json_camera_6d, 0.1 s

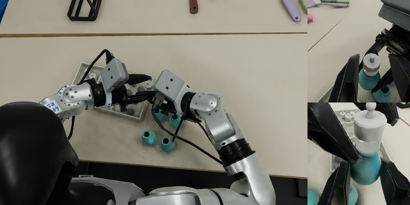R -2 -22 729, -74 -22 64, 47 -84 26, 29. L -11 -39 680, 93 -19 33, 32 84 -43, 33. Camera 742, -18 -37 -91
{"right": {"position": [-0.002, -0.022, 0.729], "rotation": [-0.478, -0.496, -0.725, 0.472, -0.841, 0.265], "gripper": 0.029}, "left": {"position": [-0.011, -0.039, 0.680], "rotation": [0.195, -0.504, -0.841, 0.322, 0.843, -0.430], "gripper": 0.033}}

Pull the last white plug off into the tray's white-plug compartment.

{"right": {"position": [-0.002, -0.022, 0.729], "rotation": [-0.478, -0.495, -0.726, 0.471, -0.842, 0.264], "gripper": 0.000}, "left": {"position": [-0.010, -0.043, 0.678], "rotation": [0.200, -0.494, -0.846, 0.332, 0.846, -0.416], "gripper": 0.033}}
